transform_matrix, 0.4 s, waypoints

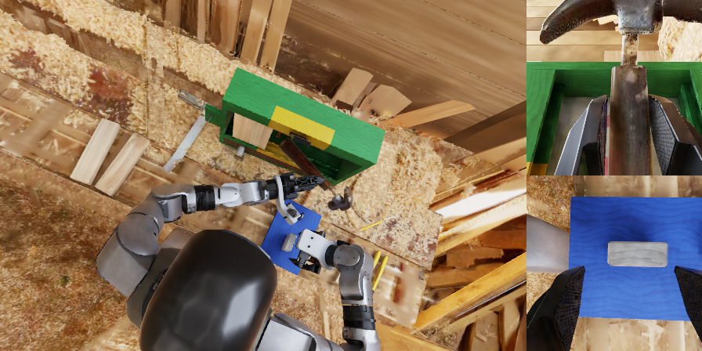R 178 -157 72, -8 54 -84, 100 6 -5, 62. L 330 -120 146, 62 -78 3, 2 -2 -100, 26. Camera 71 32 857, 28 -3 -96, 46 -87 16
right matrix: -0.022 0.997 -0.078 0.178 0.840 0.061 0.539 -0.157 0.542 -0.054 -0.839 0.072; gripper: 0.062
left matrix: -0.781 0.023 0.624 0.330 -0.625 -0.016 -0.781 -0.120 -0.007 -1.000 0.027 0.146; gripper: 0.026

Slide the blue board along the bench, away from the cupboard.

right matrix: -0.021 0.998 -0.054 0.183 0.843 0.047 0.535 -0.160 0.537 -0.034 -0.843 0.077; gripper: 0.064
left matrix: -0.780 0.022 0.625 0.330 -0.626 -0.016 -0.780 -0.120 -0.007 -1.000 0.026 0.146; gripper: 0.000
